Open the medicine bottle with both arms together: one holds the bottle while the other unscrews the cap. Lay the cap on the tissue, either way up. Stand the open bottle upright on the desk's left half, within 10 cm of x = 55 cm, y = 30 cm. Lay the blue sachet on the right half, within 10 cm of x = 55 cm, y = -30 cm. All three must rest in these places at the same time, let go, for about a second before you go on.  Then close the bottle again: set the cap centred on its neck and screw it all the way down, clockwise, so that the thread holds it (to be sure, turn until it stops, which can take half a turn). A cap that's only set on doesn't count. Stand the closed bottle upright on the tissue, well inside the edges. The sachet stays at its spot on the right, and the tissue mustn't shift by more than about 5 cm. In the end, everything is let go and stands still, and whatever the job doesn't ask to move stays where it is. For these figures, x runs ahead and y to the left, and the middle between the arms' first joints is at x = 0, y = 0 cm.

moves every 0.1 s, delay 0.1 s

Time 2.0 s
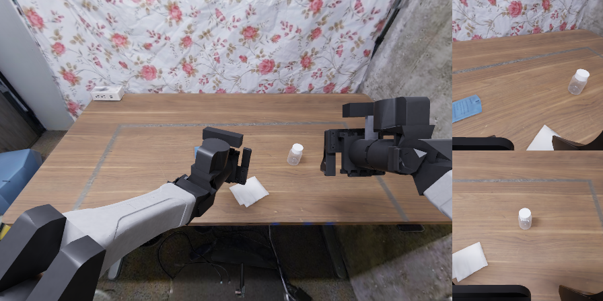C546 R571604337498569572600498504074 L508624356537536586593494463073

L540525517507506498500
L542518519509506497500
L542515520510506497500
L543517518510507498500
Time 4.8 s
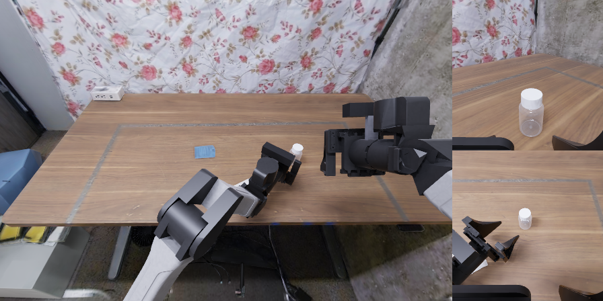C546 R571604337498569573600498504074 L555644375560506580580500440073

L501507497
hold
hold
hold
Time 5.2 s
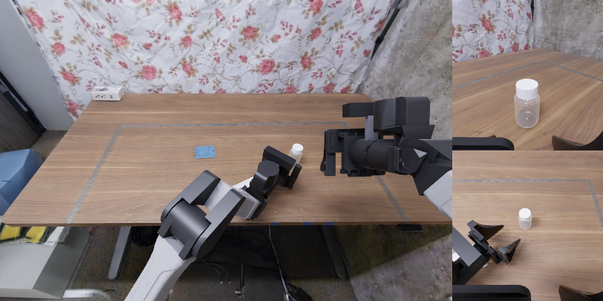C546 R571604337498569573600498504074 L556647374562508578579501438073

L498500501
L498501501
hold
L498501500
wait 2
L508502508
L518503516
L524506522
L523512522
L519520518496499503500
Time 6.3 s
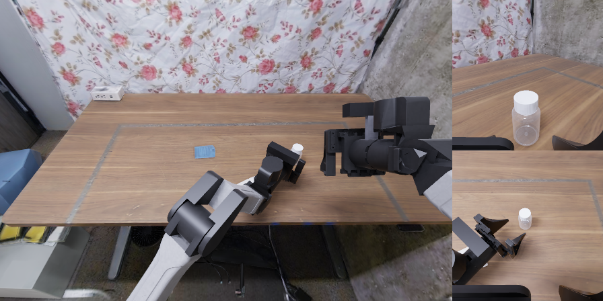C546 R571604337498569573600498504074 L561645380562503579579500438073

L517524516495499503500
L516525515495499503500
L516524516496499503500
L510519510496499503500
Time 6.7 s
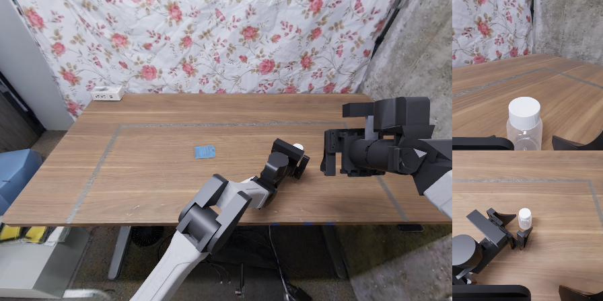C546 R571604337498569573600498504074 L566648386562504579579500438073

L505515504496499503500
L501512499496499503500
L502508500497499502500
L502507500
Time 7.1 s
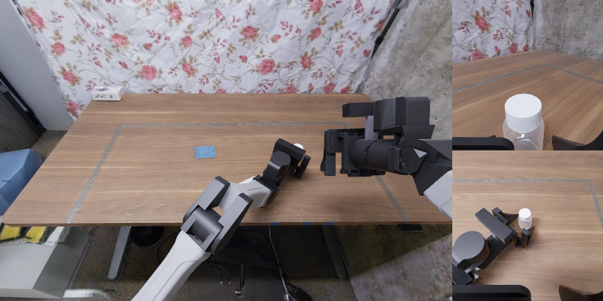C546 R571604337498569573600498504074 L568651388562506578579501438073

L502506500
L502506499
L501506499
L501505499
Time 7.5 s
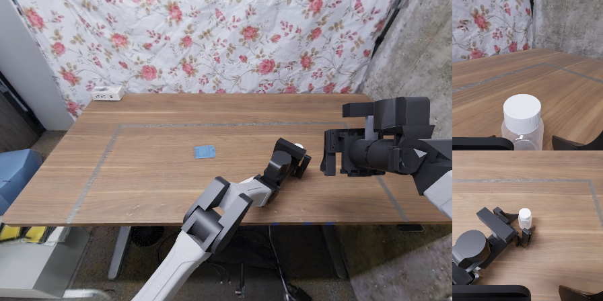C546 R571604337498569573600498504074 L568652388562507578578501438073

L500503500
L499500501500499499460
L499497502501499499460
L499496502501499499460
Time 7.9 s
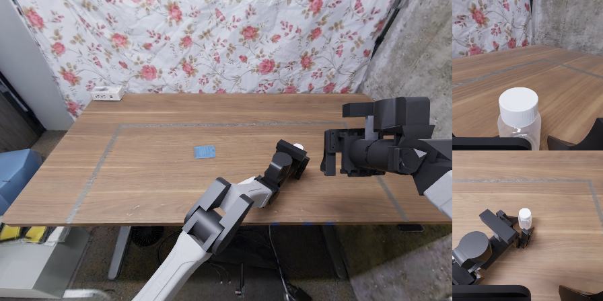C546 R571604337498569573600498504074 L569654387562509578578501438052

L499496501501500499460
L500497501501500499460
L500497501501500499460
L500488501
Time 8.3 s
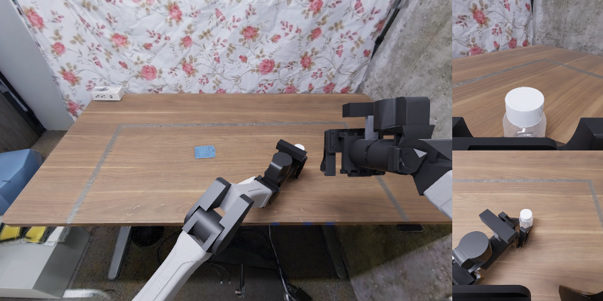C546 R571604337498569573600498504074 L568654387561509578579501438042

L500479501
L491468496501498502490
L483457491502496505490
L478452489502495506490
L471450485505493508490
L466453483507492510490
L461461479507491512490
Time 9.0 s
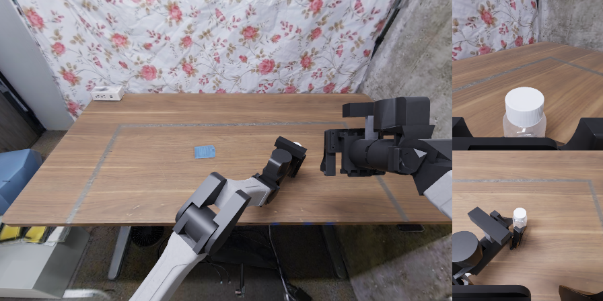C546 R571604337498569573600498504074 L562648384556515581582506442042

L459467478508491513490
L458470478509490513490
L456469479510490512490
L469466487510493508490
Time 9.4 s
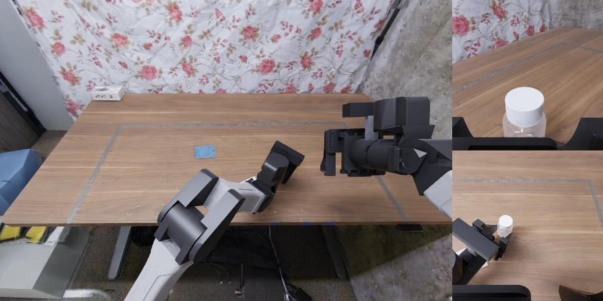C546 R571604337498569573600498504074 L549647376546522586584520449042

L469464487511493507490
L467463486511492508490
L459466480511491510490
L470466485510493507490
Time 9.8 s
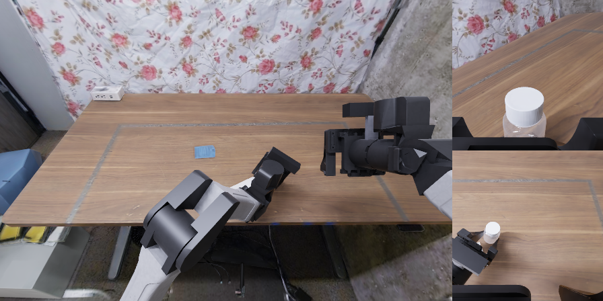C546 R571604337498569573600498504074 L539647371537524590584532456042

R493501502496501504488 L469466486510493507490
R487502504493501508488 L466467484510492508490
R482503506489502512500 L458470479510491510490
R484509501488502510500 L469470484509493507490
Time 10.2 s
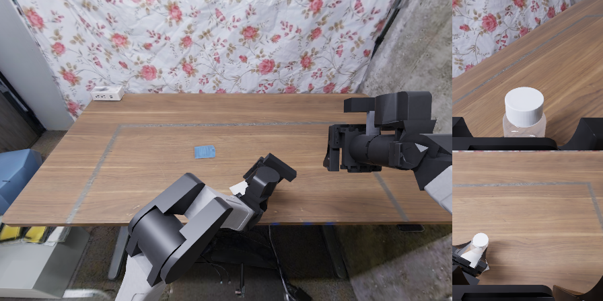C546 R571601339498568573600501502061 L529645366528525593582544464042

R481515496485501512500 L468470485510493507490
R478517493483501513500 L465470483510492508490
R474515495481501516500 L458472478510491510490
R478514494484500513500 L469472484509493507490
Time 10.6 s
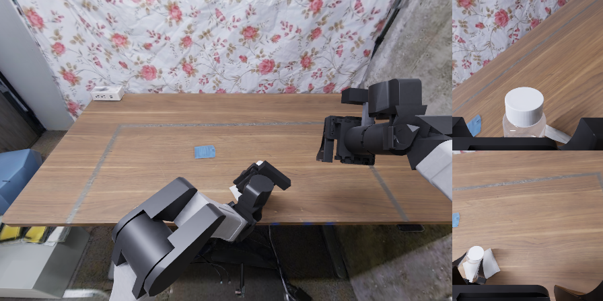C546 R567601342493573568599510499061 L519644360519524595579554471042

R477514492484500513500 L468472484509492507490
R476515491483501514500 L465472482510492508490
R473513495481501515500 L457474477509491511490
R478513494484501512500 L467475483508493508490
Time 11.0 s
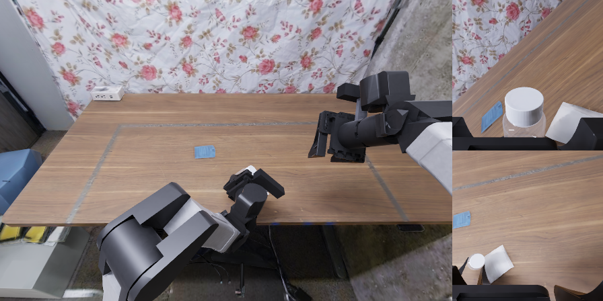C546 R562602344485577562598521497061 L509643355509522597574564479042

R474514494481501515500 L481475491508495503490
R470514493479502518500 L492475497507498499490
R464513497476502522500 L495477497506499498490
R461514497474502524500 L496480496505500498490
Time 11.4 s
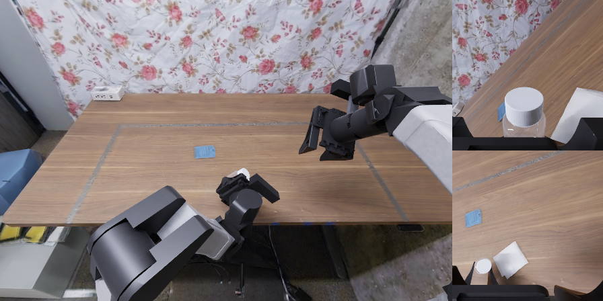C546 R556603347476581554594533492061 L504641352503519598570569484042

R459513495473502525500 L496481496505500498490
R459511494473502525500 L497483497504500498490
R458510494473503525500 L499488499503500498490
R458509494473503525500 L500495499
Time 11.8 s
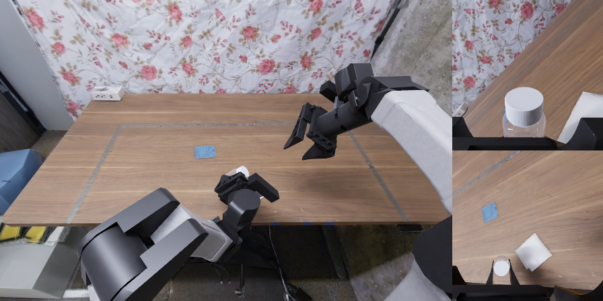C546 R546605350459582540584551482061 L503637352503515599572569487042

R457513494475503522500
R460516493478502519500 L499504499
R464516492481501515500 L499503500
R474512494485501511500 L500502500
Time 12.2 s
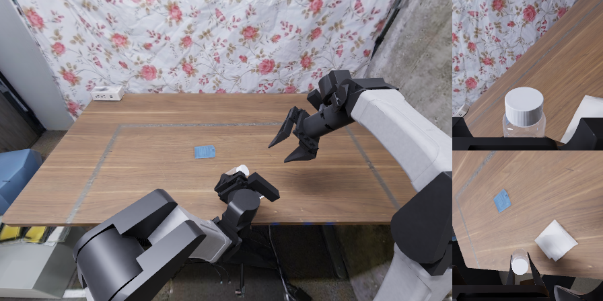C546 R536608351445579528573561471061 L503636352503514599572568488042

R480515496489501507500 L500502500
R484517497492501505500 L500502500
R484519498493501504500 L500502500
R485522497494500503500 L500502500
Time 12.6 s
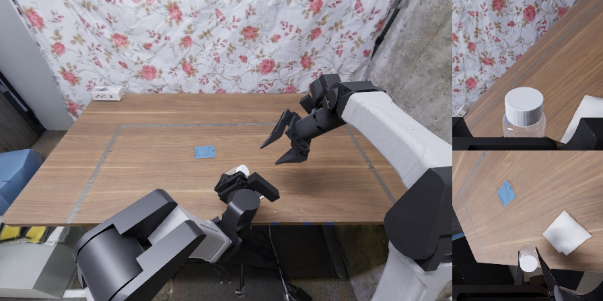C546 R531609351441577523569564467061 L503636352503514599572568488042

R487520497494500502500 L500502500
R488519498495500502500 L500502500
R489518498495500502500 L500502500
R489519497495500502500 L500502500
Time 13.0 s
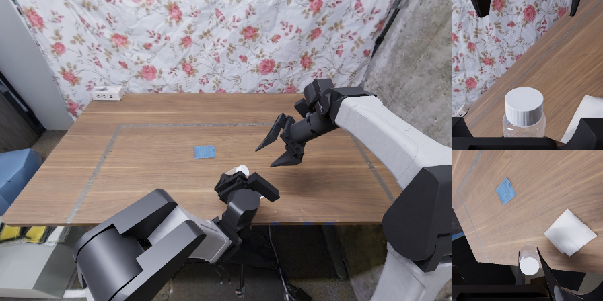C546 R528611350440576523569564466061 L503636352503514599572568488042

R491518497495500501500
R492516497495500501500
R494513497495500501500
R496513496495500501500
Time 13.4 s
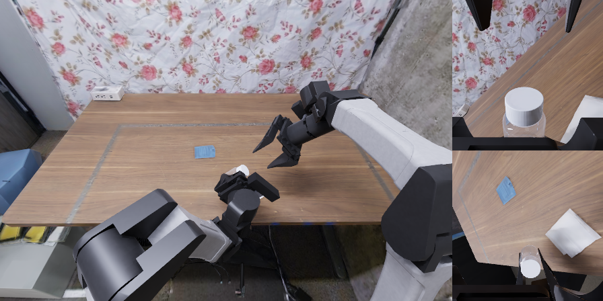C546 R526613351439576523568565466061 L503636352503514599572568488042

R496514496495500501500
R496514496495500501500
R496512496495500501500
R497508498496500501500
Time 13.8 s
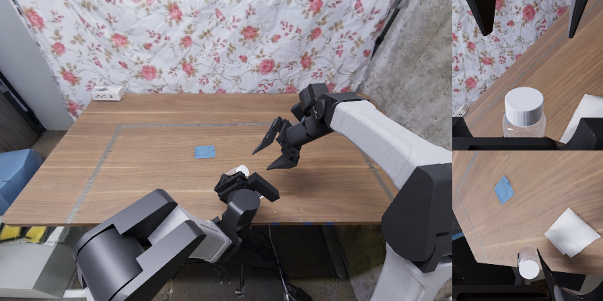C546 R526614350439576522568564465061 L503636351503515599572569488042

R498505499
R499504499
R500502499
hold
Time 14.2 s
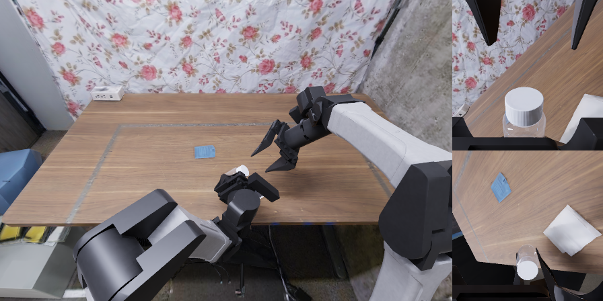C546 R525616350439577520568564463061 L503636351503515599572569488042

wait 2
R490506499
R480513497
R475518496
R475518498
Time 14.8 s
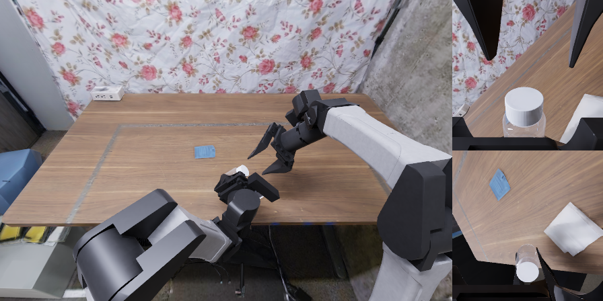C546 R521619348438576517568564463061 L503636351503515599572569488042

R481515505503502499500
R485515509504503498500
R492511510504503498500
R498508509503503497500
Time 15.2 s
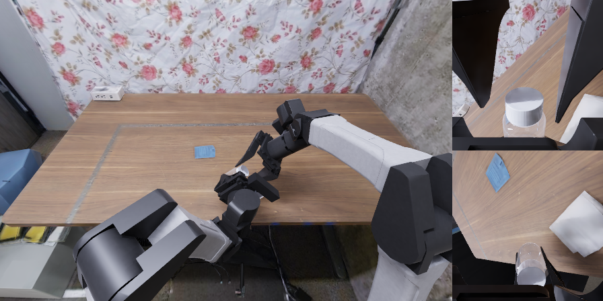C546 R514624346437576516567564463061 L503636351503515599572569488042

R502504508502503497500
R504502507502503497500
R504502506502503497500
R504502505502502497500
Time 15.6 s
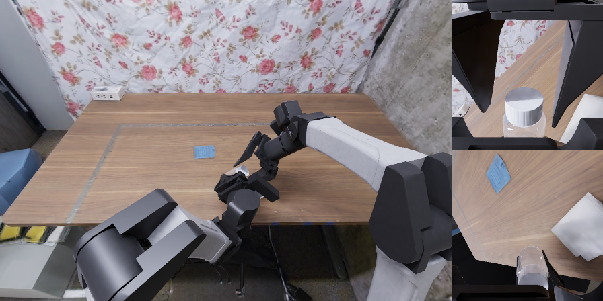C546 R513625347437576517567565463061 L503636351503515599572569488042

R504502504502502497500
R503501502
R502500501
hold
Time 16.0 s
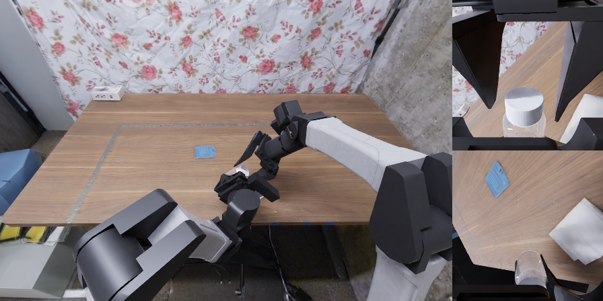C546 R514626348439577520568563463061 L503636351503515599572569488042

R500499499500500500460
R500499499500500501460
R500498499500500501460
R500498499500500501469
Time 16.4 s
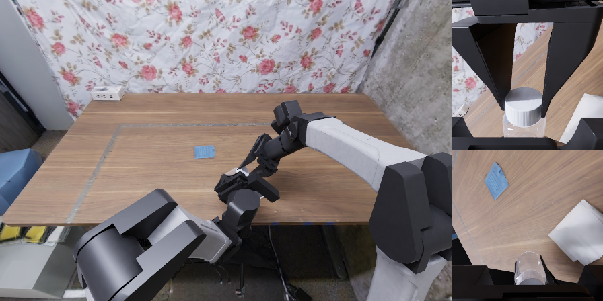C546 R514626349439577520568563463033 L503636351503515599571569487042

R500498499500499500469
R500498499500499500469
R500498499505494501490
R501498499511488501490
R500498499516483501490
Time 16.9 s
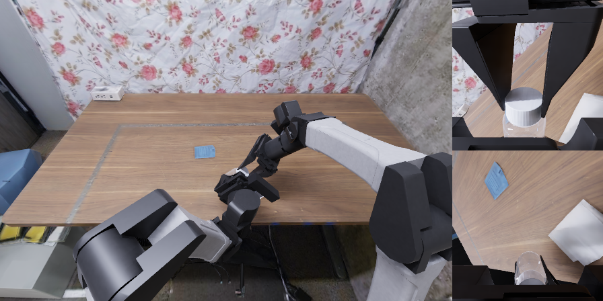C546 R514626349439577520568564464033 L503636351503515599571569487042

R500497498519480501490
R500496498521478501490 L501498501
R500495498522478501490 L501497501
R501494498523477501490 L502497501
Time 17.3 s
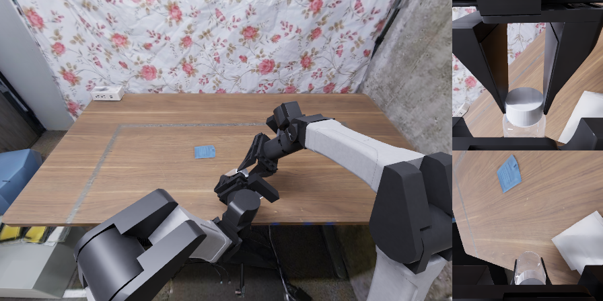C546 R513627349435573520572568485033 L502637351502516599571569487042

R501494498523477501490 L502497501
R501493499523477501490 L502496501
R500493498523477501490 L502496501
R500493498523477501490 L502497501
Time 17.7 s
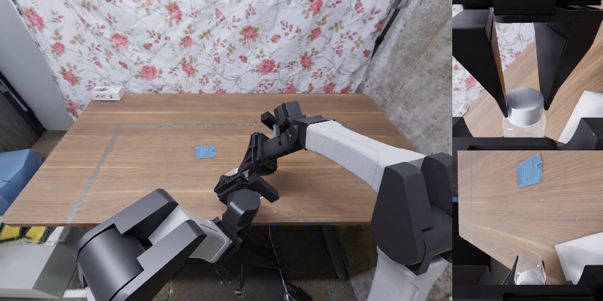C546 R513627349431569520572568512032 L502637351502516599571569487042

R500493498523477501490 L501497501
R500493498523477502490 L501497501
R500493498523477502490 L501497501
R500492498523477502490 L501497501
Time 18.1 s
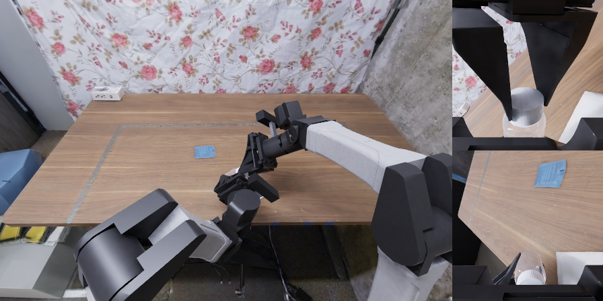C546 R514627349427565519567564539032 L502637351502516599571569488042

R501492498522477502490 L501498501
R501491498522477502490 L501498500
R502491498522477502490
R503490498522477502490
